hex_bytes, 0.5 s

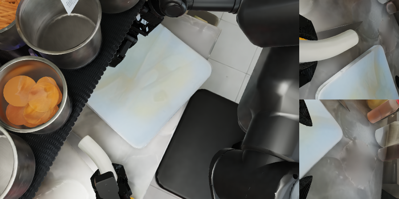R -174 957 424, -69 66 -28, -15 25 96, 95. L -133 942 42, -30 73 62, 93 6 37, 41. Camera 1017, 0 96 27, 100 0 0

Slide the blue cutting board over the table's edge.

8598008CB84F7F57DE0007987647A18967E8776FFF
